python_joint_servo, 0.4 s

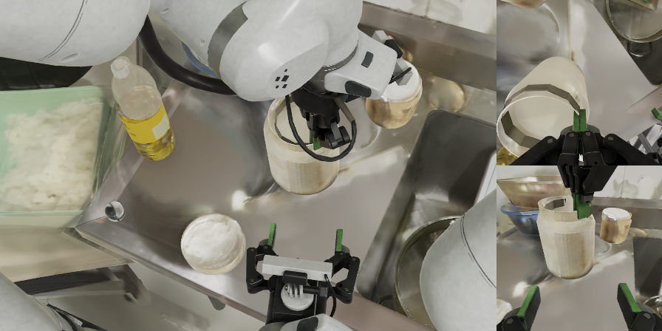R joints 25 52 53 -132 -134 80 148, 308 141 95, 94 27 -21, 27 -96 1, 91. L joints -12 0 -15 -140 1 140 17, 424 165 151, 0 1 -100, -68 -73 -1, 2. Camera -13 -6 891, 42 29 -86, 41 -91 -11
right.servo_j([0.438, 0.904, 0.931, -2.307, -2.345, 1.395, 2.581])
right.gripper.move(0.091)
left.servo_j([-0.217, 0.006, -0.263, -2.447, 0.018, 2.447, 0.289])
left.gripper.move(0.002)

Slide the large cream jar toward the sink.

left.servo_j([-0.237, -0.007, -0.284, -2.451, -0.003, 2.446, 0.260])
left.gripper.move(0.000)
